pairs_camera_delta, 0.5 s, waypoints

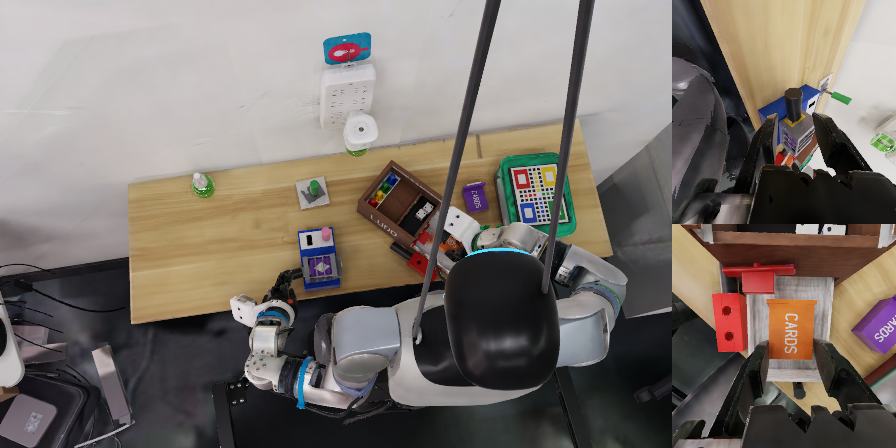R 240 42 1216, -32 3 95, 60 -77 23, 42. L -93 115 1160, 13 -50 86, -10 -87 -49, 36. Camera 1220, 0 -27 -96

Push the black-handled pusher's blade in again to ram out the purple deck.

R: position x=-17 y=-11 z=+12 rotation rx=+0.4 ry=-0.5 rz=+0.1 grip=-42 | L: position x=+2 y=-12 z=+25 rotation rx=+1.6 ry=-1.0 rz=-4.1 grip=-1
